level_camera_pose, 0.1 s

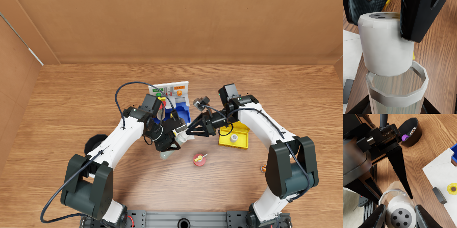R 63 734 316, -90 41 -17, 16 66 74, 30. L 11 777 277, 65 75 -11, 26 -36 -90, 38. Camera 923, -1 89 46, 100 1 0
R516684329410541483516566574030 L503694319565575489526464410038

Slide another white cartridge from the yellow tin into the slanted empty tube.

R516683328409539483514565574026 L503694319565575489526464410028
